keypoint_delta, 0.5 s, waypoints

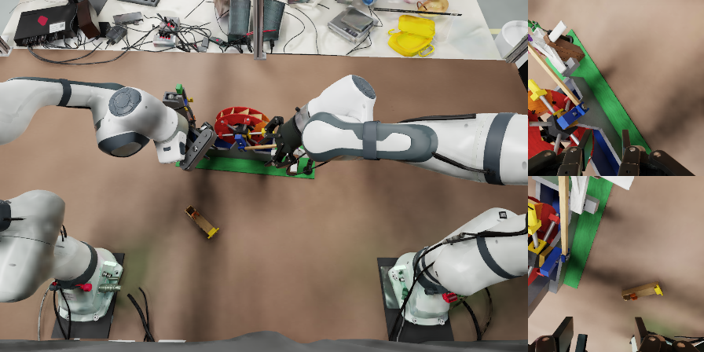R 20 803 472, -58 82 -1, 27 19 -94, 64. L -150 847 503, 37 91 20, -60 40 -69, 35. Camera 1092, 2 90 45, 100 -2 0

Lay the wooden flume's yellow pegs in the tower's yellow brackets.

R492502503501501500500503509 L498496499501499499497504493
